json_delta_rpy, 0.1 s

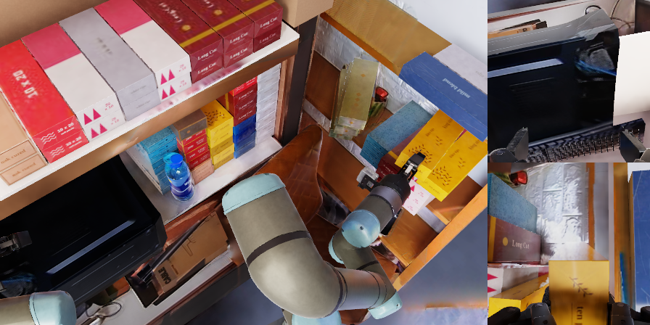R 221 -670 319, 38 -90 -19, 7 -18 98, 46. L 375 317 423, 47 2 -88, -1 100 2, 88. Camera -128 0 1235, 50 -24 -84, -43 -90 0

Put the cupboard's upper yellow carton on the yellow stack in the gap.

{"right": {"position": {"x": 10.7, "y": 12.3, "z": 5.5}, "rotation": {"roll": 2.0, "pitch": 0.9, "yaw": 3.2}, "grip": 0.07}}
